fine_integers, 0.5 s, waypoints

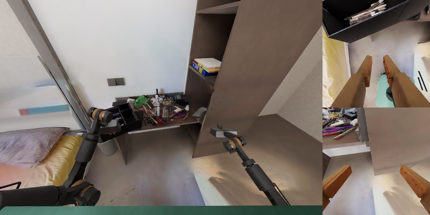R 636 -421 89, 81 0 -59, -1 -100 0, 72. L 545 335 161, 34 6 -94, 16 -99 0, 16. Base. Camera 56 2 747, 80 0 -60, 0 -100 -1
63598,-42078,8868,28021,-119,14177,7187,54493,33546,16091,-30533,-2497,-5486,1580,0,0,0

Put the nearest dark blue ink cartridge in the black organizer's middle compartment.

63592,-42082,8869,28021,-122,14184,7187,54493,33546,16091,-30532,-2486,-5495,1429,2267,-651,-391
